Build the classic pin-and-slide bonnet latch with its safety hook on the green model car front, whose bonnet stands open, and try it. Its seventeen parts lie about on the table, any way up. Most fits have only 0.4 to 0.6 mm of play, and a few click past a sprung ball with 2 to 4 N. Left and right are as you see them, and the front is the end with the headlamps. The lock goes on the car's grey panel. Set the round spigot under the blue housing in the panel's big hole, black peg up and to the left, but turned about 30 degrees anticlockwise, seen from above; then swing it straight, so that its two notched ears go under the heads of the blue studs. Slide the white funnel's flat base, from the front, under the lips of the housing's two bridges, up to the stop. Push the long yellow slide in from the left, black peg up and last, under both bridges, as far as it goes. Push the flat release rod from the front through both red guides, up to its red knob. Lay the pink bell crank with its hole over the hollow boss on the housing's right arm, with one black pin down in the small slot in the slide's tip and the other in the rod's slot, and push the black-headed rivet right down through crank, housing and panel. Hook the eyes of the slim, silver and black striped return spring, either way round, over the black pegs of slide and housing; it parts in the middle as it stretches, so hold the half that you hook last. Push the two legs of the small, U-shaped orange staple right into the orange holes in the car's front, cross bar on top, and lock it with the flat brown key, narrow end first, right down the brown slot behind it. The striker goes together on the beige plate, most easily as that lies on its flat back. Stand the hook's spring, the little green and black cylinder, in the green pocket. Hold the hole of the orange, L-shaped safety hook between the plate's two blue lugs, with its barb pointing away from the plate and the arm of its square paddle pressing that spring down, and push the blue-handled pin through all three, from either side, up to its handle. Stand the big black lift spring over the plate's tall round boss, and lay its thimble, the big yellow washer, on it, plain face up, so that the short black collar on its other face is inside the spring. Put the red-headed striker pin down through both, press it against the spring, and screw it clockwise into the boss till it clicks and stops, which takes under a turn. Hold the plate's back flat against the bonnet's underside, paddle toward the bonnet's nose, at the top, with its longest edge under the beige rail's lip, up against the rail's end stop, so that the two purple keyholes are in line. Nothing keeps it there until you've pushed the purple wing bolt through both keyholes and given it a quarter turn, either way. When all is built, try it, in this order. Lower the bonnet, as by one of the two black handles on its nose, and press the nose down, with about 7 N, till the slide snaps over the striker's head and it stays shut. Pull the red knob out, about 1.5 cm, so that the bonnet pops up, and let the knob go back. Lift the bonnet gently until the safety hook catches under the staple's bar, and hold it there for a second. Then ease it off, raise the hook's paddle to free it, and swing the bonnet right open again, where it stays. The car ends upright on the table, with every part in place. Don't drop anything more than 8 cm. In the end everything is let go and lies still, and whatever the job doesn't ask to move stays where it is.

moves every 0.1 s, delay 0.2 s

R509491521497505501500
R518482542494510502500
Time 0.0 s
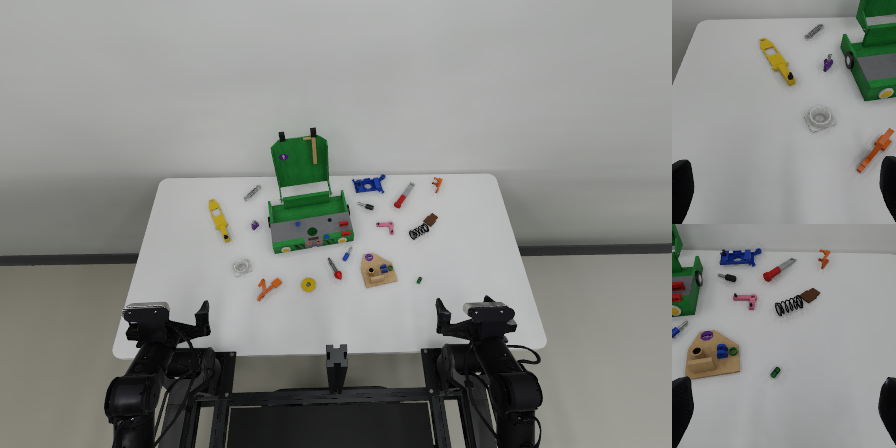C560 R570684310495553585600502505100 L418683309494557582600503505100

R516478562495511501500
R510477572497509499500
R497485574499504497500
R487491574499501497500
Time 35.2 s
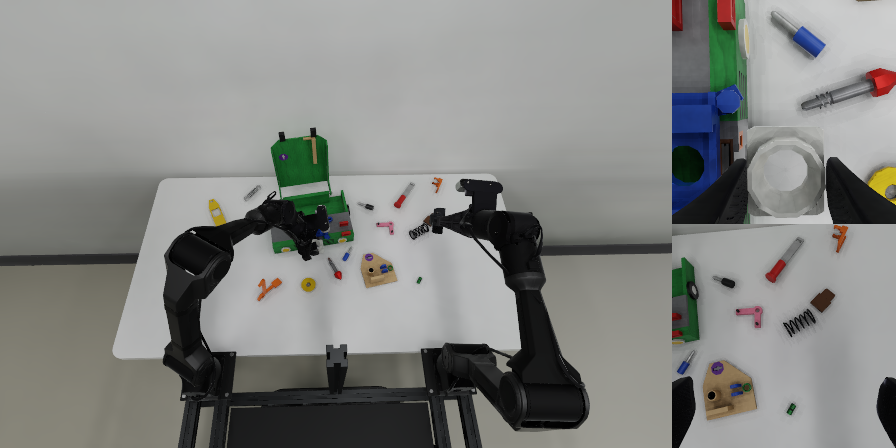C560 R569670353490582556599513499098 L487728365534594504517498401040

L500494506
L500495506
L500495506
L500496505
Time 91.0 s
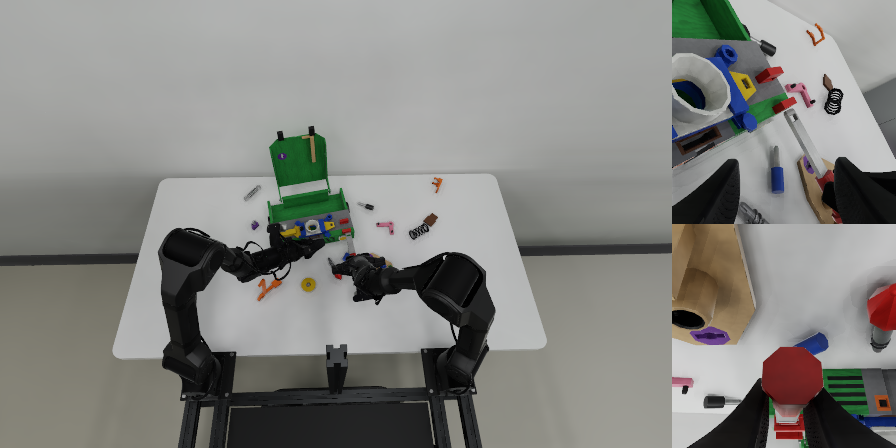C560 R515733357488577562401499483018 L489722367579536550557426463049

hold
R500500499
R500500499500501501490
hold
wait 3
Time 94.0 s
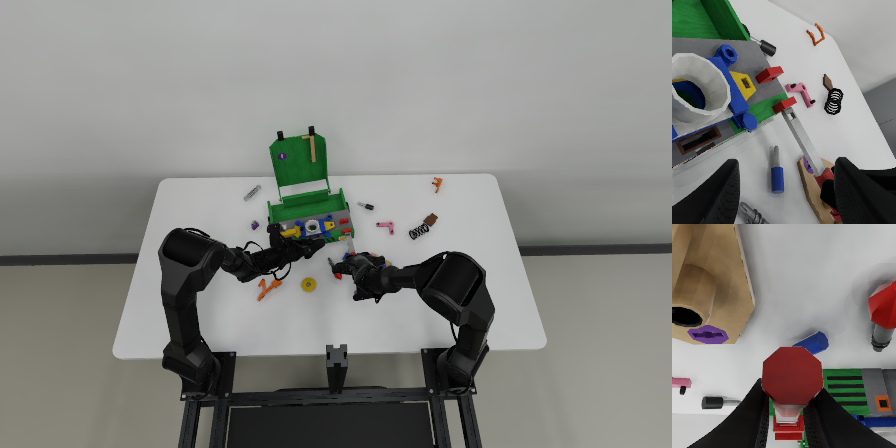C560 R515733358488577562402499482018 L489722367579536550557426463049

R500501506
R499501506
R500501504
R500501502
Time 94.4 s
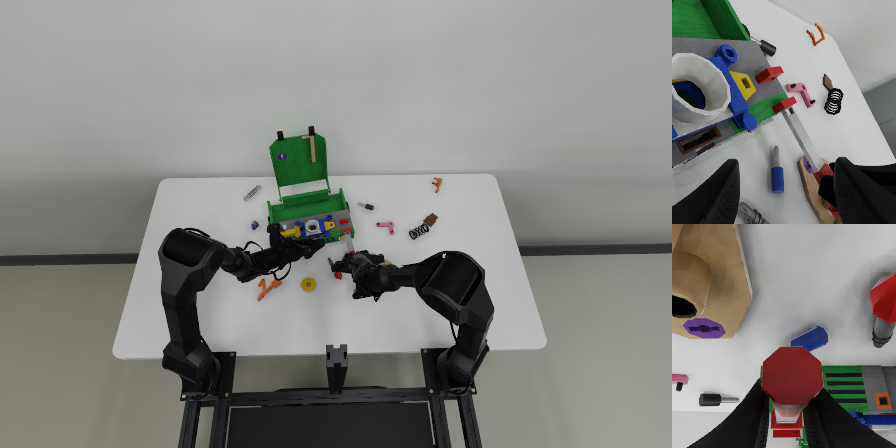C560 R514733359488577562402499482018 L489722367579536550557426463049

hold
hold
hold
hold
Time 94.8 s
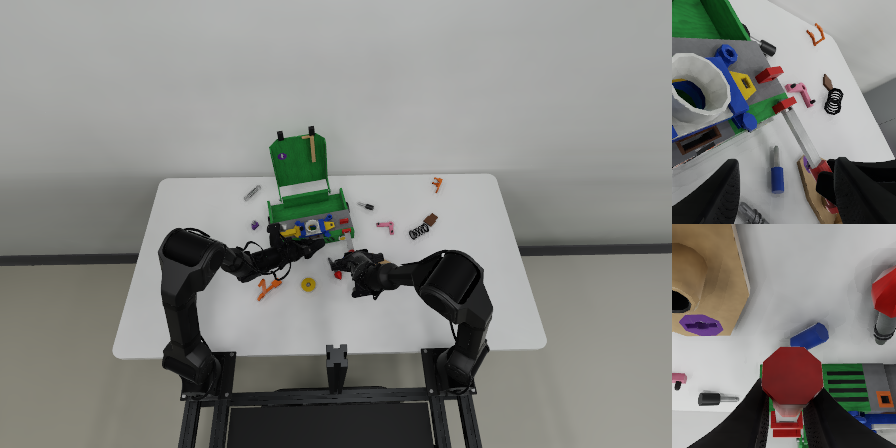C560 R514733360488577563402499482018 L489722366579536550557426463049

R500501504
R499500508
R498500512501499500490
R498500513
R499500508
R499500508
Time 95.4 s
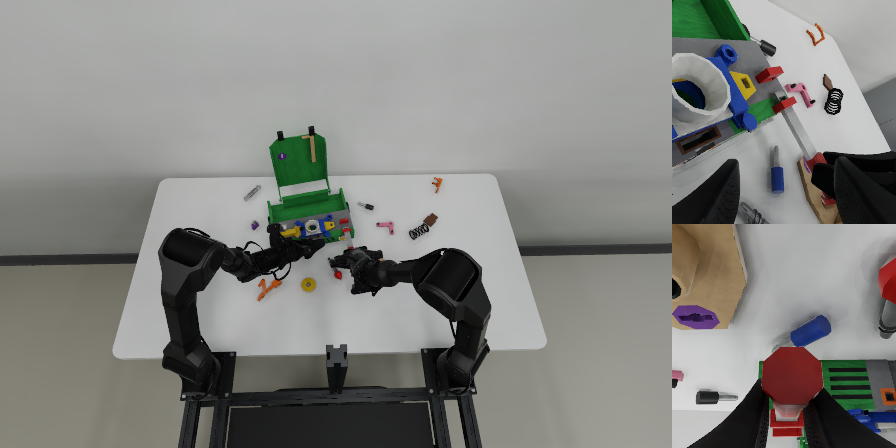C560 R513733363488577563402499482018 L489722366579536550557426463049

R499500508501498499490
R499500509
R499500508
R499500508
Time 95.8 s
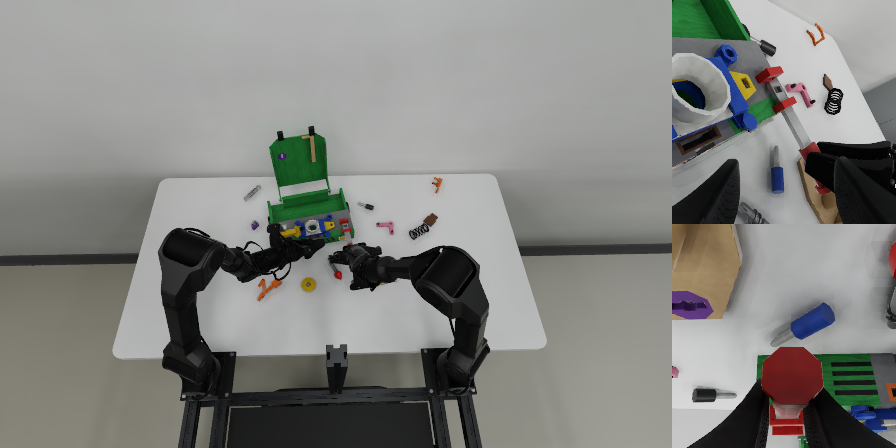C560 R513733366487577563402498482018 L489722366579536550557426463049

R498500509501498499490
R499500507
R499500505
hold
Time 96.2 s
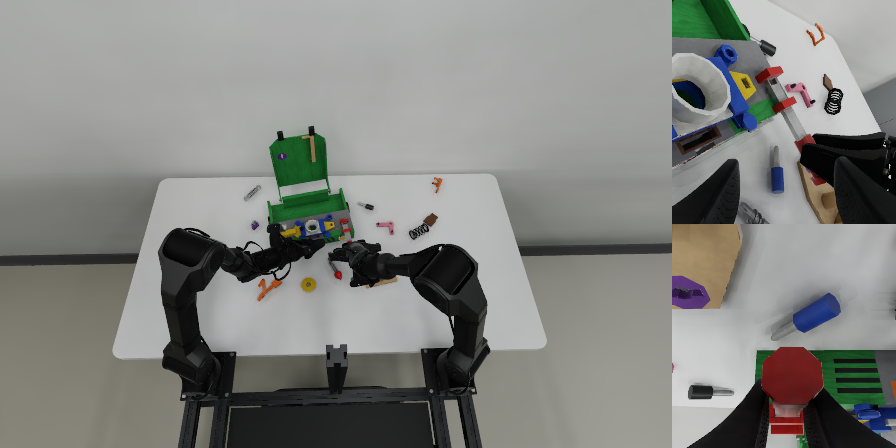C560 R513733368487577563402499481018 L489722366579536550557426463049

hold
hold
R499500506
R498500510
R497499512
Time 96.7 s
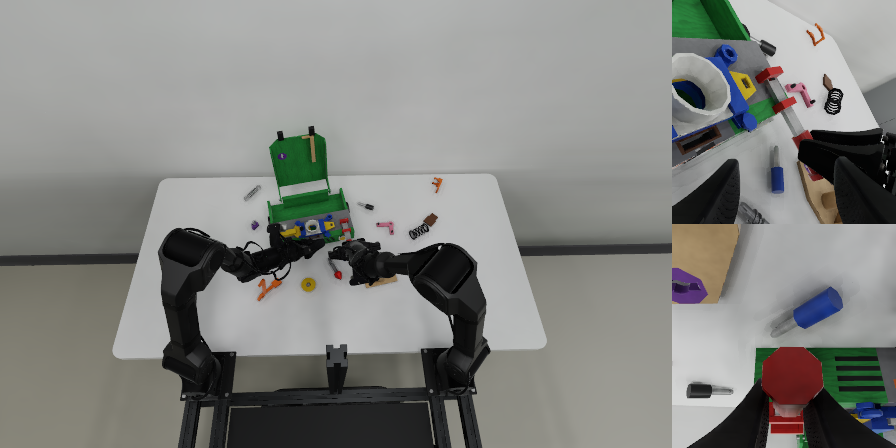C560 R512733369487576563402499481018 L489722366579536550557426463049

R497499512
R497499511
R497499509
R497500509
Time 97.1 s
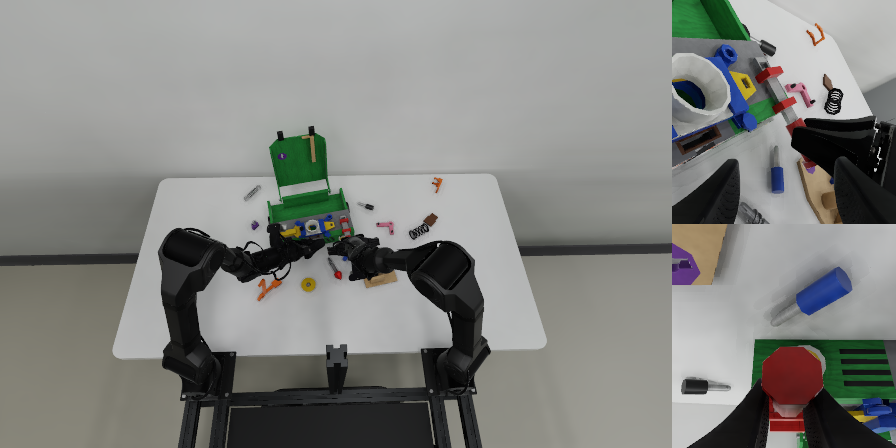C560 R512733373487576563402499480018 L489722366579536550557426463049

R497500509
R498500507
R498500504
R499500502
